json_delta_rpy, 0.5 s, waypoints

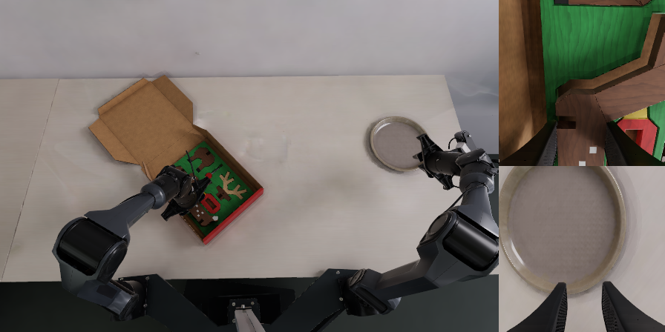R 350 -521 110, 44 0 -90, -79 -47 -38, 26. L 253 156 37, 1 -1 -100, 66 -75 1, 35. Camera 7 -11 956, 37 -1 -93, -2 -100 0

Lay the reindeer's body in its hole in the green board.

{"right": {"position": {"x": -20.1, "y": -23.6, "z": -29.0}, "rotation": {"roll": 12.1, "pitch": 3.7, "yaw": -17.4}}, "left": {"position": {"x": 0.3, "y": 0.1, "z": 0.2}, "grip": 0.00}}
